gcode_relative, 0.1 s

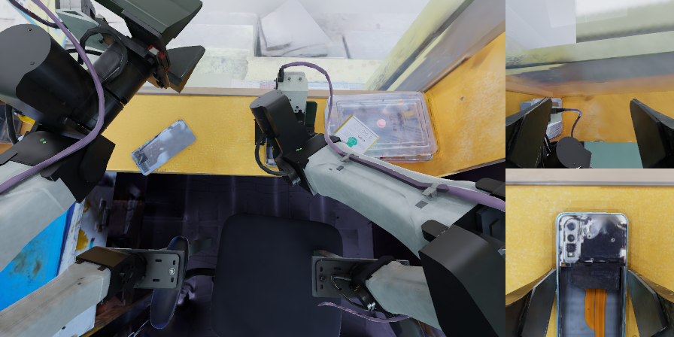R 338 -71 23, 72 0 -70, 1 -100 1, 75. L 375 84 286, 87 -49 -5, -5 -18 98, 86. Camera 108 -19 578, 22 3 -97, 4 -100 -2

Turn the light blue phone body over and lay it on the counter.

T1 G91 G1 X-1.3 Y-0.9 Z-1.6 A0.0 B0.0 C0.0 S34.1
T2 G91 G1 X0.0 Y0.0 Z0.0 A0.0 B0.0 C0.0 S87.0
